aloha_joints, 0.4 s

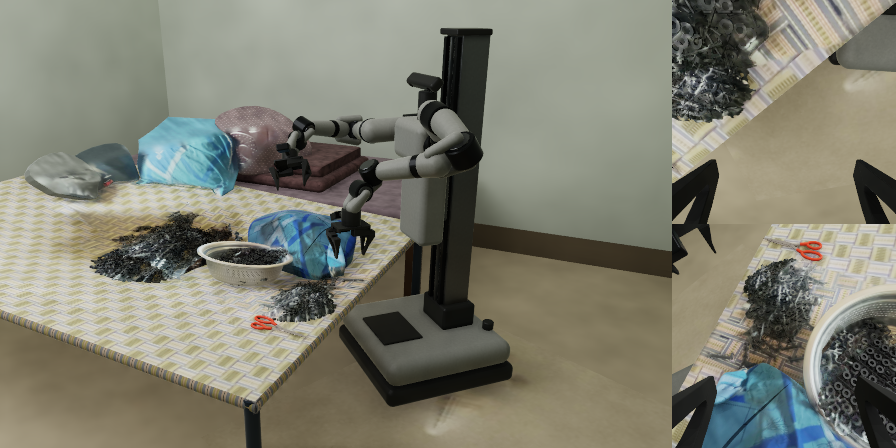R joints 5 79 25 -141 66 47 -48, 404 -153 293, 22 76 -61, 90 -40 -18, 89. L joints -54 73 -72 -139 -5 59 -57, 327 195 170, 4 2 -100, -100 -5 -4, 85. Camera 930 1693 850, -33 -88 -34, -94 35 0
[-0.944, 1.270, -1.252, -2.422, -0.092, 1.025, -0.998, 0.94, 0.079, 1.381, 0.433, -2.462, 1.151, 0.814, -0.837, 0.99]

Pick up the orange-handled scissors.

[-0.784, 1.057, -1.036, -2.108, -0.019, 1.008, -0.929, 0.66, 0.079, 1.381, 0.433, -2.463, 1.152, 0.814, -0.837, 0.99]
